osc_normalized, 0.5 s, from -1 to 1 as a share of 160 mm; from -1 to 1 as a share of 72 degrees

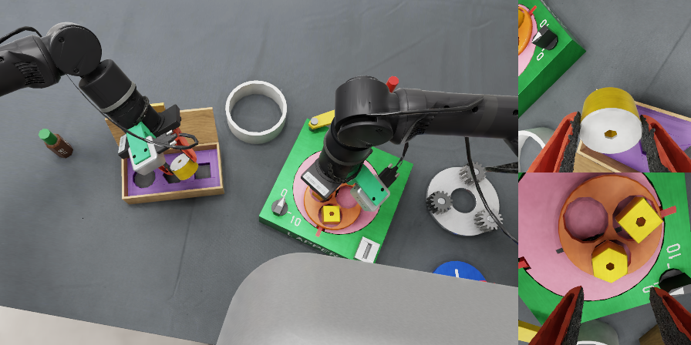R 383 -10 131, -4 1 -100, -80 61 4, 49. L 375 237 140, -32 -52 -79, -49 81 -34, 41. Camera 160 73 787, 31 4 -95, 13 -99 0

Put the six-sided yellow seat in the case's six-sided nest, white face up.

[0.029, -0.024, -0.057, -0.004, -0.018, 0.021, 0.02, -0.044, 0.405, -0.253, 0.178, -0.403, -0.497, 0.45]
